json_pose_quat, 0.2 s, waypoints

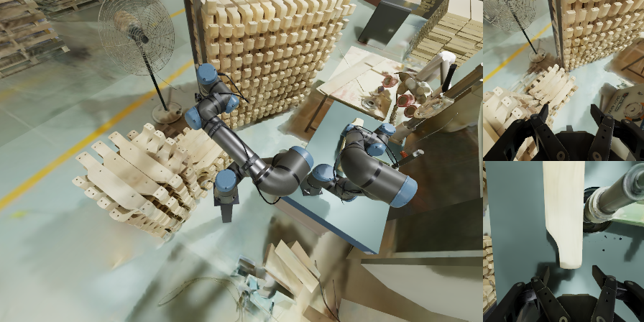R 125 -582 129, 0 -1 -100, -57 -82 1, 88. L 373 346 424, 49 0 -87, -1 -100 -1, 88. Camera -391 309 1113, 49 -11 -87, -11 -99 7
{"right": {"position": [0.125, -0.582, 0.129], "rotation": [0.005, 0.954, -0.299, 0.003], "gripper": 0.088}, "left": {"position": [0.373, 0.346, 0.424], "rotation": [0.002, -0.968, 0.003, -0.251], "gripper": 0.088}}

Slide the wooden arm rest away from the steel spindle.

{"right": {"position": [0.111, -0.582, 0.120], "rotation": [0.000, 0.951, -0.308, -0.003]}}
